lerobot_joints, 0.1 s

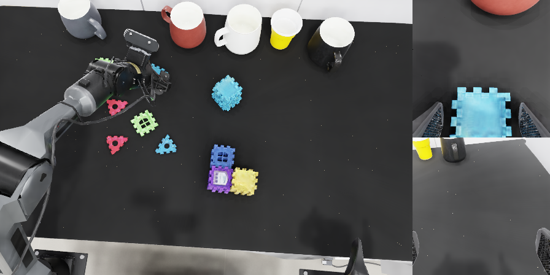R joints -4 -2 -30 -6 64 6, 97 -330 201, 89 -12 -44, -15 -99 -2, 100. L joints -20 119 -82 -4 24 8, 486 134 15, 49 -22 -84, -39 -92 1, 66. Camera 98 -28 798, 28 2 -96, 8 -100 0
{"right_j1.pos": -3.6, "right_j2.pos": -2.1, "right_j3.pos": -30.1, "right_j4.pos": -6.0, "right_j5.pos": 64.4, "right_j6.pos": 6.5, "right_grip.pos": 100, "left_j1.pos": -20.0, "left_j2.pos": 119.1, "left_j3.pos": -81.9, "left_j4.pos": -4.5, "left_j5.pos": 24.3, "left_j6.pos": 7.8, "left_grip.pos": 66}

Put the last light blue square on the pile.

{"right_j1.pos": -3.6, "right_j2.pos": -2.1, "right_j3.pos": -30.1, "right_j4.pos": -6.0, "right_j5.pos": 64.4, "right_j6.pos": 6.5, "right_grip.pos": 100, "left_j1.pos": -20.0, "left_j2.pos": 119.5, "left_j3.pos": -82.0, "left_j4.pos": -4.4, "left_j5.pos": 24.3, "left_j6.pos": 7.8, "left_grip.pos": 67}
